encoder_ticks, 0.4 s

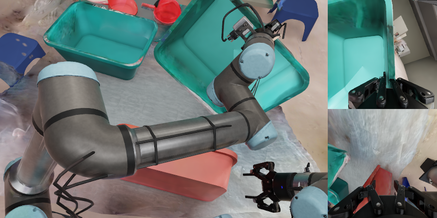R joints 39 -127 135 -80 -65 -165, 286 -276 196, 14 48 -87, -92 -26 -29, 63. L joints 34 -60 71 -162 -49 97, 712 -202 453, 91 -18 -37, 23 -51 83, 7. Camera -6 1 956, 55 6 -84, 24 -97 9
2494,605,3586,1135,1303,175,63,2431,1368,2861,207,1492,3148,7

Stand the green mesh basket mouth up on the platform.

2494,605,3586,1135,1303,175,62,2437,1364,2863,280,1447,3303,0
